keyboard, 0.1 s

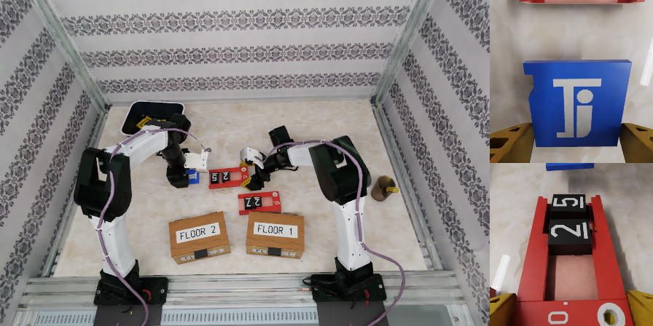R -30 863 532, -86 51 -5, -6 1 100, 70. L -230 845 521, 6 100 2, 7 2 -100, 56. Camera 893, -2 83 56, 100 3 0

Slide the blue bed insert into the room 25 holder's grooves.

R> f2 x11 L> d1 f2 s1 x7
